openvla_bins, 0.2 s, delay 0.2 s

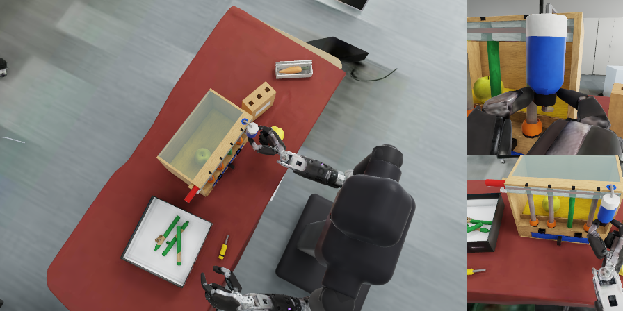R 67 -79 1321, -94 -33 -4, 31 -93 20, 26, tips 19 13 141, 21 65 145, 4 36 87, -12 31 84, -31 30 83. L -75 365 1111, -55 -73 40, -78 30 -54, 35, tips 14 15 141, 13 74 147, 15 37 84, 30 31 80, 47 27 75. Camera 1409, 0 -23 -97

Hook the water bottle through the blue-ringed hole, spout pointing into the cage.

128 128 128 128 128 128 106 128 128 128 128 129 128 128 128 128 128 128 128 128 128 128 128 128 128 128 128 128 105 128 128 128 128 128 128 128 128 128 128 128 128 128 128 128
